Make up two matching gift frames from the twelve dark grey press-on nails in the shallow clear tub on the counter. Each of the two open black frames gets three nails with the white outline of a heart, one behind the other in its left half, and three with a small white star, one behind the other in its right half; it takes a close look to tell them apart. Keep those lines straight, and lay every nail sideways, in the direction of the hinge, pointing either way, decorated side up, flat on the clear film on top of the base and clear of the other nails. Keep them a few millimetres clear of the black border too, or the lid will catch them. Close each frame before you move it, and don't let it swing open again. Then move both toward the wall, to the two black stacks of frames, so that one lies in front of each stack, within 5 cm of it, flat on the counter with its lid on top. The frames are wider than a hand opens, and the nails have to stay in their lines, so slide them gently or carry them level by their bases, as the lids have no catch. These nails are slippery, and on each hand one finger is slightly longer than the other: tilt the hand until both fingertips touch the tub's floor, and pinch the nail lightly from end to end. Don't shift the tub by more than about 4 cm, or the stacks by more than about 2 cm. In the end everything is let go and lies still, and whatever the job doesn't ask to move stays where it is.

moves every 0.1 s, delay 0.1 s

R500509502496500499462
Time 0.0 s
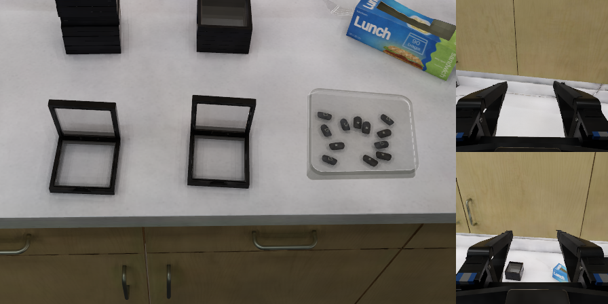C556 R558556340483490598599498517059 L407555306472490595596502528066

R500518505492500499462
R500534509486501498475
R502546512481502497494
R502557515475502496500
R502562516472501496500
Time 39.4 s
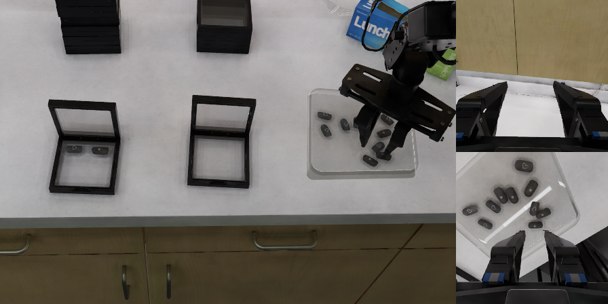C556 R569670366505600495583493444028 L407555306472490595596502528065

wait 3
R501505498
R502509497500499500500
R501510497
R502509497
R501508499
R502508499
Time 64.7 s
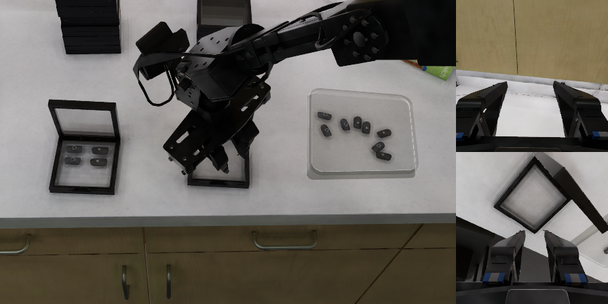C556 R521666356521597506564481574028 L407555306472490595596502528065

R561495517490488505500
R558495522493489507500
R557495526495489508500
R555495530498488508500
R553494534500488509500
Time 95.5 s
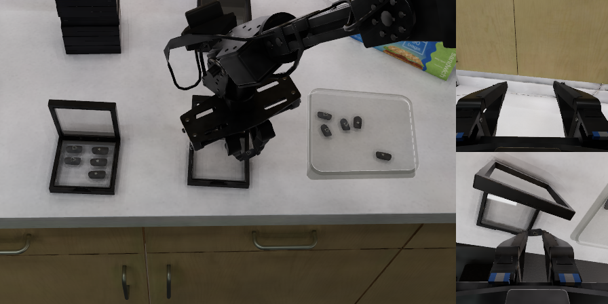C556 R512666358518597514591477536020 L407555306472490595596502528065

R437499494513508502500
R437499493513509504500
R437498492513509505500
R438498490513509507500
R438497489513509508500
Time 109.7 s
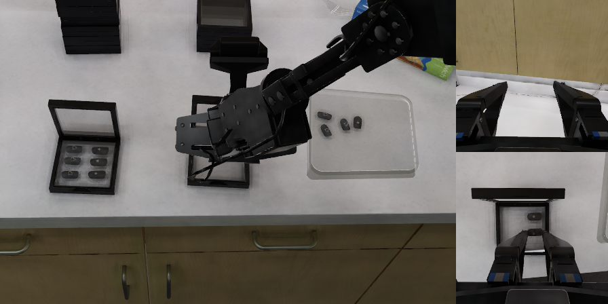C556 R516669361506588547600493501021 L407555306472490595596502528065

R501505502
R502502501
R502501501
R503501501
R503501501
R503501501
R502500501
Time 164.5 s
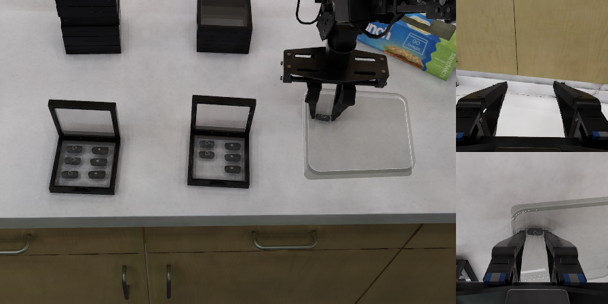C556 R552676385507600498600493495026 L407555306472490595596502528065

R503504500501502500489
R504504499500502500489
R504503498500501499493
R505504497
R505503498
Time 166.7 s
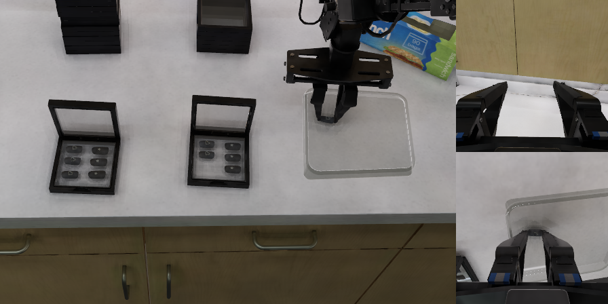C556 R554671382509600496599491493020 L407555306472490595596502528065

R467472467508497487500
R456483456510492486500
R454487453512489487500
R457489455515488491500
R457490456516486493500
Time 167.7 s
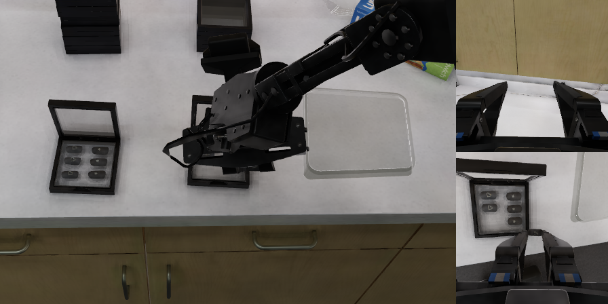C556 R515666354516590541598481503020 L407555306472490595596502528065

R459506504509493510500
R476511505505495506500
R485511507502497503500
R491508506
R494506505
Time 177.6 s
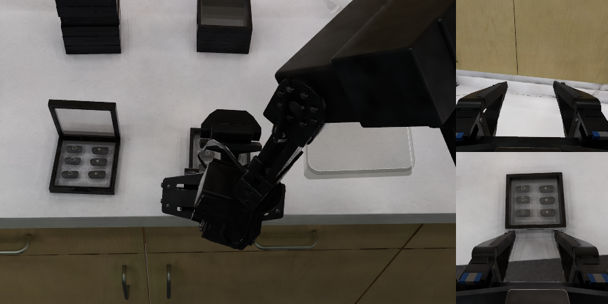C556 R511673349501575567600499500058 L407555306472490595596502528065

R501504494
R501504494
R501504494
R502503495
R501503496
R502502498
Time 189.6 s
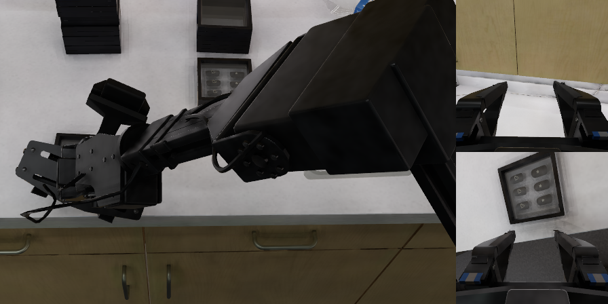C556 R463671341481589542596526488058 L407555306472490595596502528065

R503508501514493482500
R504508501515494483500
R503507501516494484500
R503506502517494485500
R503505503518494485500
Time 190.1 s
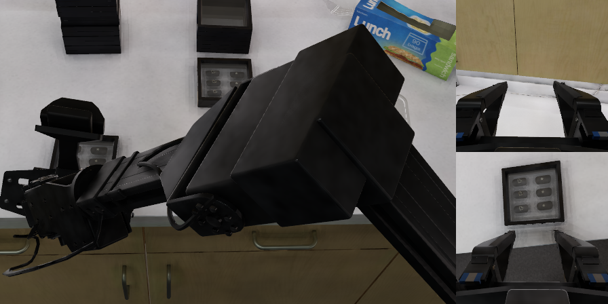C556 R464673342496581559600506499058 L407555306472490595596502528065

R503504502512496490500
R502502501505498495500
R503502501
R505503501
R505502501
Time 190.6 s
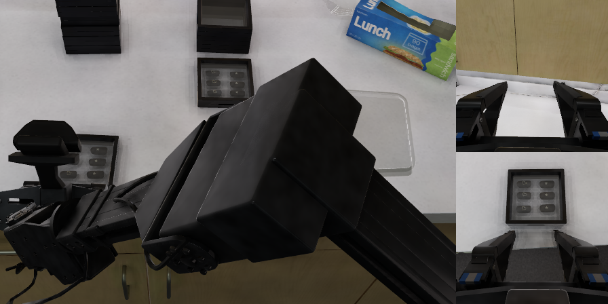C556 R463674342499575566600498503058 L407555306472490595596502528065

R505503501
R504502501
R503501501
R503501501
R502501501
R502501501
R502501501
R502501500
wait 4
R499500502
R498500504
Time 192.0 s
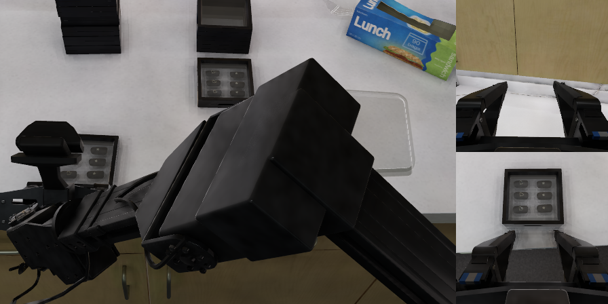C556 R464674342500575566600497503058 L407555306472490595596502528065

R496499506
R496498507
R495498509
R495498510
R495498513
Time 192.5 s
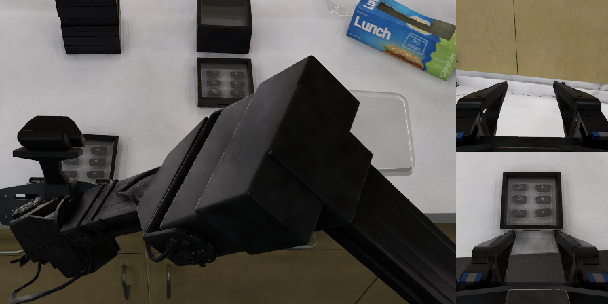C556 R464675345501575566600496503058 L407555306472490595596502528065

R495498515
R495498519
R495497521
R494497524
R495497526501499502500
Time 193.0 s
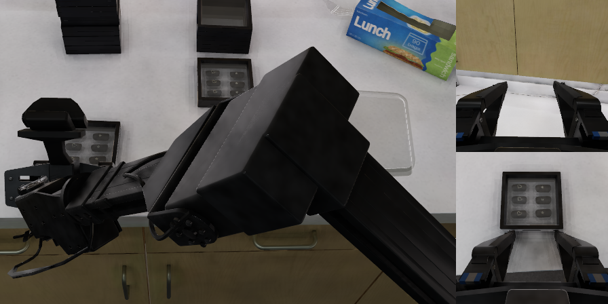C556 R464675353501575566600496503057 L407555306472490595596502528065

R494497527
R494497528
R494496528500499502500
R494496527500498502500
R494496527
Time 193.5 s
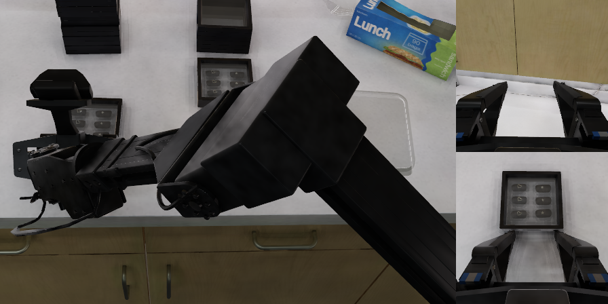C556 R464675363500575566600495505057 L407555306472490595596502528065

R493496527501498502500
R493496527501498502500
R493495526500497503500
R493494519500498503500
R493495517501499503500
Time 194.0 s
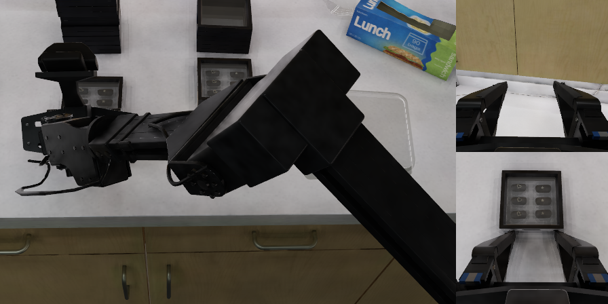C556 R464675374498575566600496509057 L407555306472490595596502528065

R492495515501499502500
R492494514501498502500
R493494512
R494494511
R494495511
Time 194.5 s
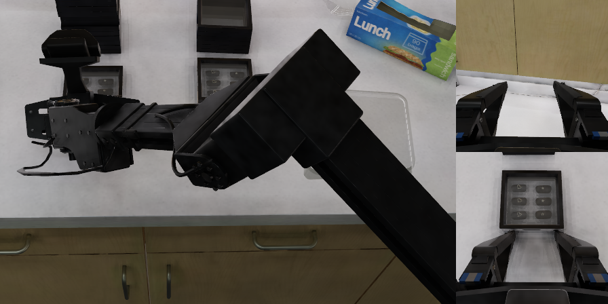C556 R464675378497575566599495510057 L407555306472490595596502528065

R494495511501498502500
R494494511501498503500
R494494510501499503500
R494494509
R494494507
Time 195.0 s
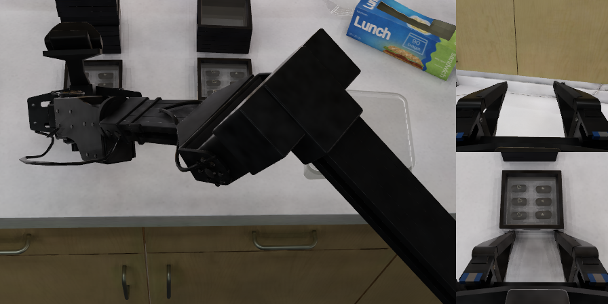C556 R464676381495575566599496512057 L407555306472490595596502528065

R494494505
R494494504
R494494503
R495495503
R495495503
R495495503
R496495502
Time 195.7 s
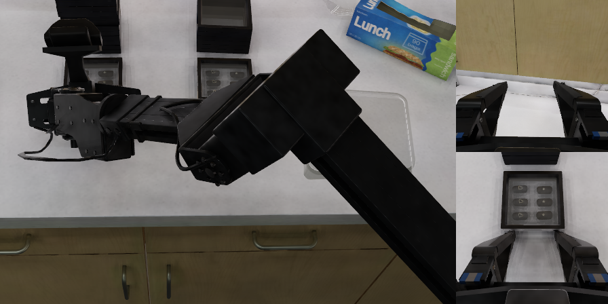C556 R463675382495575566599497512057 L407555306472490595596502528065

R498497501
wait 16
R501495492
R502492483
R501477475
R499465470
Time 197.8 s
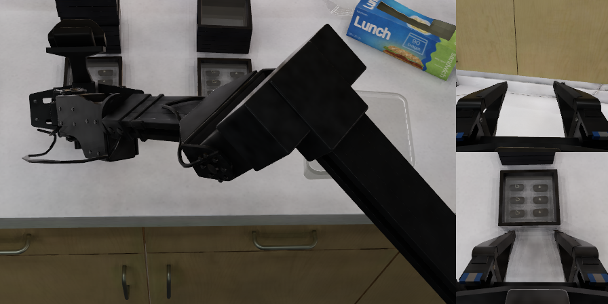C556 R465672380496575566599497510057 L407555306472490595596502528065

R496460471
R497462475
R500472482
R500481487
R501491490
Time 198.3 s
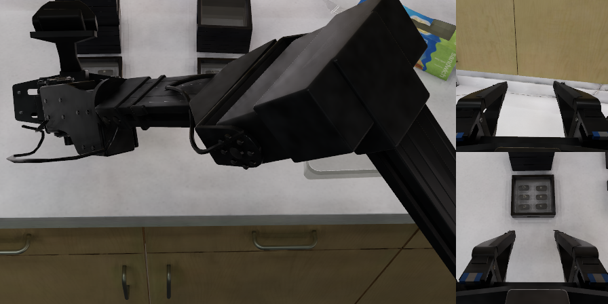C556 R464658372494574567599498511057 L407555306472490595596502528065

R499497492
R498499493
R498500493
R498500493
R498500493
R498500495
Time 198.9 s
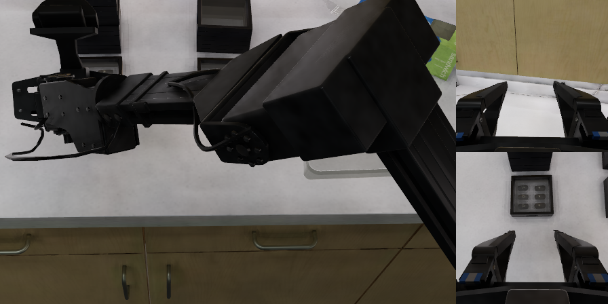C556 R464657371494574566599498511057 L407555306472490595596502528065

R499499497
hold
hold
hold
hold
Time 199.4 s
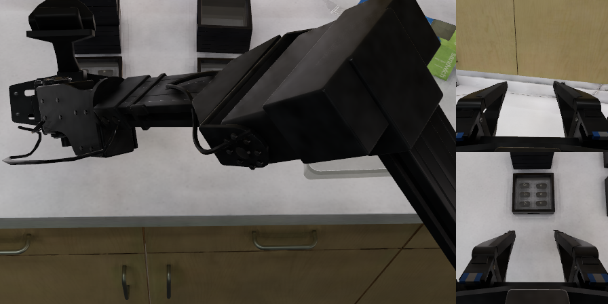C556 R464657370494575566599498512057 L407555306472490595596502528065

hold
hold
hold
hold
hold
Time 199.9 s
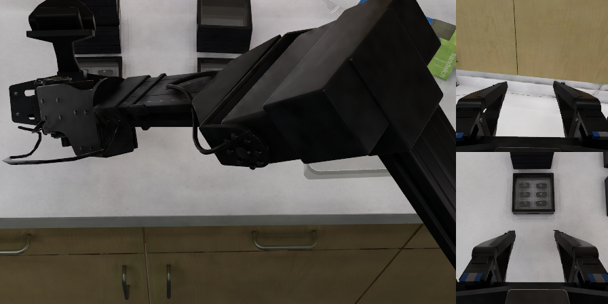C556 R464657370494575566599498512057 L407555306472490595596502528065

hold
hold
hold
hold
hold
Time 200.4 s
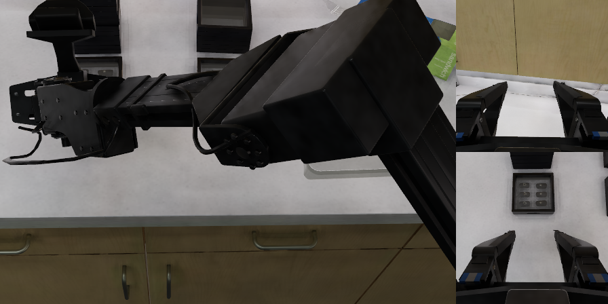C556 R464657370494575566599498512057 L407555306472490595596502528065

done
